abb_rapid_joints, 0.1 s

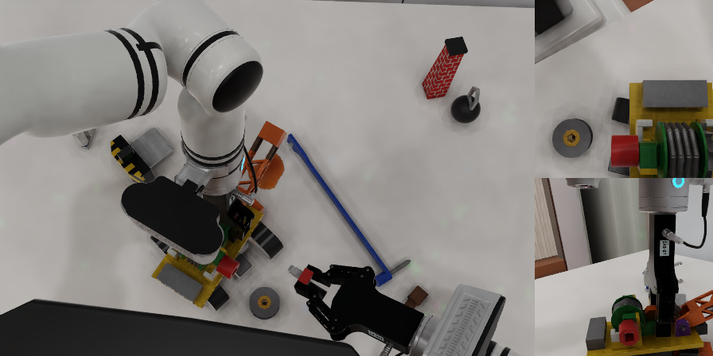R joints 26 86 -25 74 -105 -65 -15, 234 -91 85, 52 78 -34, 80 -58 -11, 17. L joints -99 -111 0 -38 54 -62 162, 317 17 73, -8 5 -100, 57 82 0, 41. Camera 97 -34 756, 38 -2 -93, -4 -100 0
T_ROB_R: MoveAbsJ [25.6,86.3,-24.8,73.5,-104.6,-65.0,-14.5], vmax, fine, tool0;
T_ROB_R: g_MoveTo 16.8;
T_ROB_L: MoveAbsJ [-99.3,-110.6,0.2,-38.0,54.0,-61.6,161.8], vmax, fine, tool0;
T_ROB_L: g_MoveTo 41.2;

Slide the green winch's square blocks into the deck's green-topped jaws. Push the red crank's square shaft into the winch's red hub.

T_ROB_R: MoveAbsJ [25.4,91.5,-21.0,77.5,-100.0,-58.9,-26.8], vmax, fine, tool0;
T_ROB_R: g_MoveTo 2.0;
T_ROB_L: MoveAbsJ [-99.3,-110.6,0.2,-38.2,54.0,-61.5,161.6], vmax, fine, tool0;
T_ROB_L: g_MoveTo 30.4;
